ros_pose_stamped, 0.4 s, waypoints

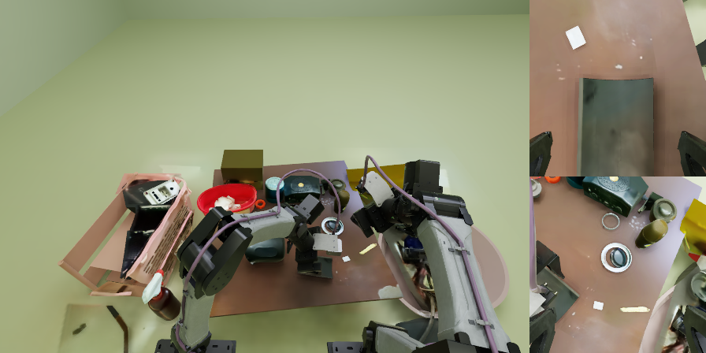R 292 -231 259, 59 22 -78, 52 -84 15, 89. L 249 -117 67, -8 -49 -87, -99 13 2, 88. Camera -122 32 818, 70 2 -72, 1 -100 -1
right_pose: {position: {x: 0.2921, y: -0.2313, z: 0.2586}, orientation: {x: -0.900, y: -0.281, z: -0.331, w: 0.020}}
right_gripper: {position: 0.0891}
left_pose: {position: {x: 0.2494, y: -0.1171, z: 0.0674}, orientation: {x: 0.637, y: -0.726, z: 0.163, w: 0.200}}
left_gripper: {position: 0.0881}

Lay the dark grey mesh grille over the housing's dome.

right_pose: {position: {x: 0.2925, y: -0.2312, z: 0.2592}, orientation: {x: -0.900, y: -0.280, z: -0.332, w: 0.019}}
right_gripper: {position: 0.0896}
left_pose: {position: {x: 0.2484, y: -0.1312, z: 0.0458}, orientation: {x: 0.637, y: -0.727, z: 0.163, w: 0.198}}
left_gripper: {position: 0.0896}
